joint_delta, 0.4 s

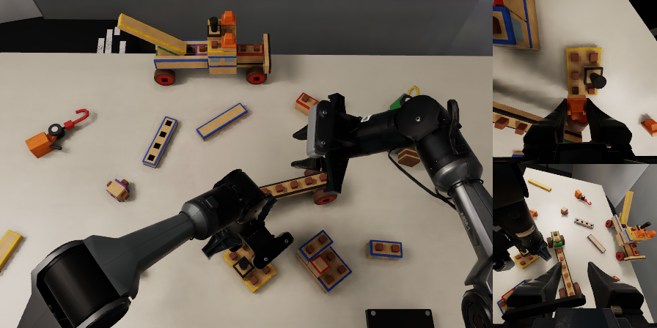R joints 10 96 -76 45 63 -95, 344 -95 224, 20 65 -73, 98 -10 18, 45. L joints -43 113 -79 -2 61 91, 238 9 56, 1 1 -100, -65 76 0, 31. Camera 9 5 865, 43 -1 -90, 0 -100 1

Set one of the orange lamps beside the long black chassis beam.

R500500500500500500501 L494497510501485493488
